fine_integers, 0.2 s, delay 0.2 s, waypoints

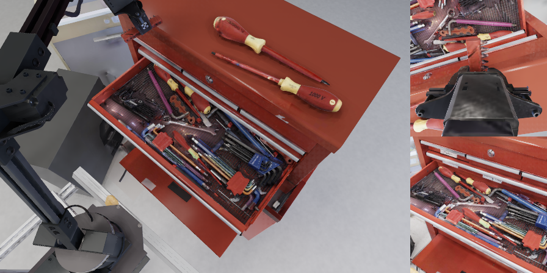R 353 171 349, 23 -9 -97, 37 93 0, 22. Camera 88 -185 698, 36 27 -89, 60 -80 0
35276,17087,34943,5493,28379,-662,2211

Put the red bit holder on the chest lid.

43986,15541,32443,2916,28844,9,0
